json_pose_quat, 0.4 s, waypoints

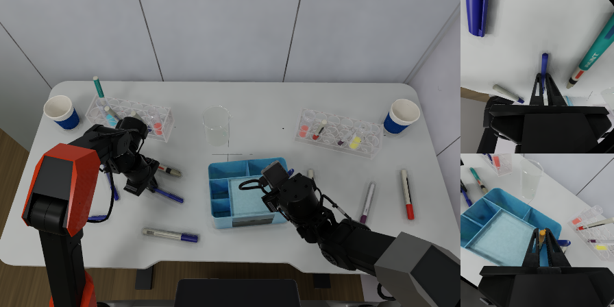R 309 -94 131, 78 35 -51, 53 -81 26, 11. L 326 212 12, -8 -20 -98, 90 -43 1, 7. Camera 5 -5 853, 45 1 -89, 1 -100 -1
{"right": {"position": [0.309, -0.094, 0.131], "rotation": [0.030, -0.812, -0.308, -0.495], "gripper": 0.011}, "left": {"position": [0.326, 0.212, 0.012], "rotation": [0.062, 0.841, 0.530, -0.087], "gripper": 0.007}}

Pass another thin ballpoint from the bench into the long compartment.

{"right": {"position": [0.309, -0.095, 0.130], "gripper": 0.021}, "left": {"position": [0.322, 0.167, 0.091], "rotation": [0.155, 0.812, 0.536, -0.173], "gripper": 0.000}}
